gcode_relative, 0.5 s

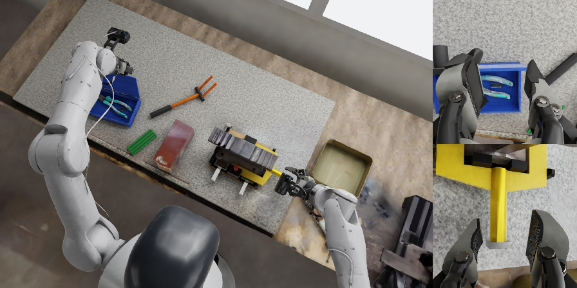R 489 -190 73, 25 71 -66, 93 1 37, 45. L 555 498 187, 40 7 -91, 16 -99 0, 38. Camera 156 -79 1262, 26 14 -96, 46 -89 0

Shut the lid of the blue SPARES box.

T1 G91 G1 X0.0 Y0.0 Z0.0 A0.0 B0.0 C0.0 S45.2
T2 G91 G1 X8.4 Y1.3 Z-38.8 A0.0 B0.2 C0.0 S38.1
